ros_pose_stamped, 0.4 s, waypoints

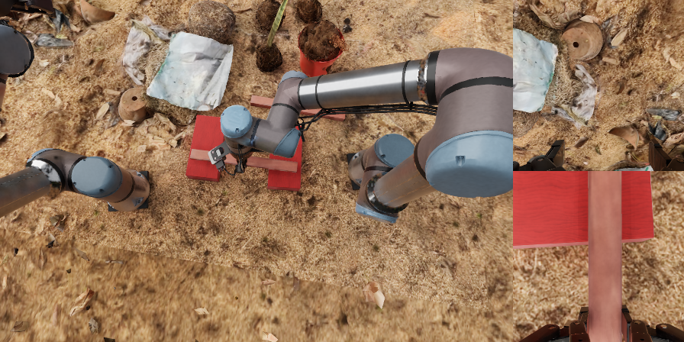R 54 13 65, 0 0 -100, -98 22 0, 36. L 368 493 412, 49 -2 -87, 3 100 0, 88. Camera -243 -12 978, 27 -2 -96, -9 -100 -1
right_pose: {position: {x: 0.0541, y: 0.0135, z: 0.0652}, orientation: {x: 0.625, y: -0.781, z: 0.002, w: 0.000}}
right_gripper: {position: 0.0356}
left_pose: {position: {x: 0.3681, y: 0.4934, z: 0.4118}, orientation: {x: 0.014, y: 0.967, z: -0.005, w: 0.253}}
left_gripper: {position: 0.0876}

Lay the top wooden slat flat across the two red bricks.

right_pose: {position: {x: 0.0478, y: 0.0192, z: 0.0357}, orientation: {x: 0.625, y: -0.781, z: 0.002, w: 0.000}}
right_gripper: {position: 0.0000}
